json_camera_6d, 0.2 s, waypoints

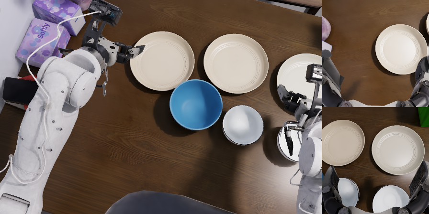R 357 -43 880, 11 -61 78, 99 15 -3, 120. L -104 -181 908, 35 -53 77, 90 43 -12, 120. Camera 1027, 0 -28 -96
{"right": {"position": [0.357, -0.043, 0.880], "rotation": [0.106, -0.778, -0.619, 0.988, 0.154, -0.025], "gripper": 0.120}, "left": {"position": [-0.104, -0.181, 0.908], "rotation": [0.268, -0.729, -0.630, 0.896, 0.429, -0.116], "gripper": 0.120}}

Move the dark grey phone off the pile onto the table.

{"right": {"position": [0.357, -0.043, 0.880], "rotation": [0.106, -0.778, -0.619, 0.988, 0.154, -0.025], "gripper": 0.120}, "left": {"position": [-0.114, -0.175, 0.908], "rotation": [0.268, -0.729, -0.630, 0.896, 0.429, -0.116], "gripper": 0.120}}
